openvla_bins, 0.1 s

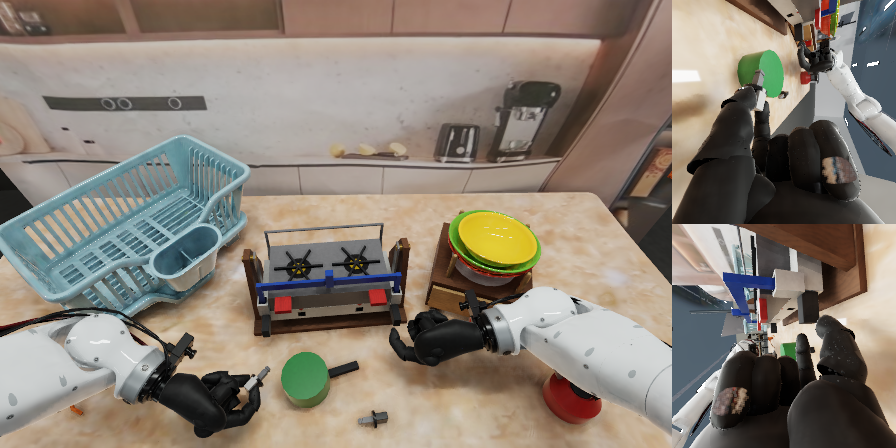R 124 197 691, -46 7 88, 87 -15 47, 29, tips -6 -134 185, -7 -166 185, -10 -140 106, 3 -137 95, 18 -130 87. L -143 278 610, 47 20 86, 79 34 -51, 9, tips 2 143 177, 2 163 173, -15 141 92, 4 140 85, 17 139 82. Camera 692, -1 -70 -71

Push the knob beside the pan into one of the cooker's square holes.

126 126 131 128 128 128 90 128 128 128 128 128 128 128 128 128 128 128 128 128 128 128 136 121 129 128 121 122 0 128 128 128 128 128 128 128 128 128 128 128 128 128 128 128
